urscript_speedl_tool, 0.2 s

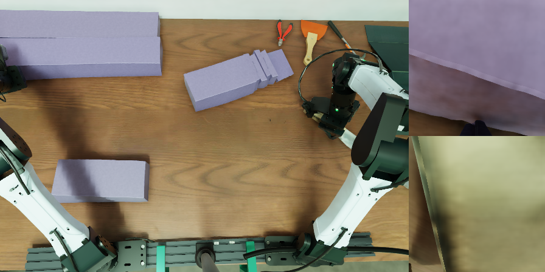R 432 769 290, 33 91 -27, 60 2 80, 71. L -551 760 433, -17 83 53, 95 -1 31, 0. Camera 785, 3 95 32, 100 -4 0

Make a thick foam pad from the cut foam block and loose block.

speedl(in_tool([0.000, 0.000, 0.000, -0.02, 0.01, 0.01]), a=5) # right
rq_move(175) # right
speedl(in_tool([0.000, 0.000, 0.000, 0.00, 0.00, 0.00]), a=5) # left
rq_move(255) # left
